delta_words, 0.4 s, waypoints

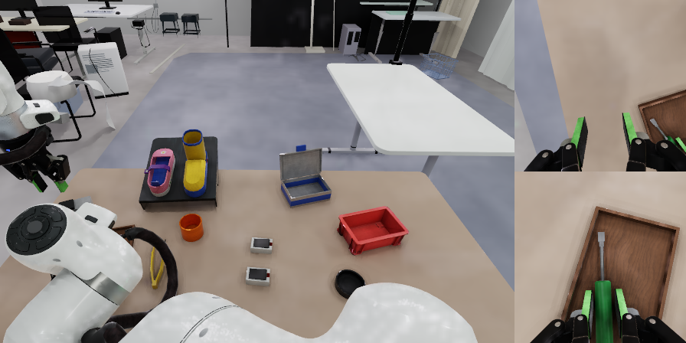R -366 581 388, -25 87 42, 85 -1 52, 30. L -504 466 534, 0 100 9, 100 0 0, 47. Camera 599, 1 61 79, 100 -1 0

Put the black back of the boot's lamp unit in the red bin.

R up 8 near 1 tipaway 0 close 1 L right 0 close 1
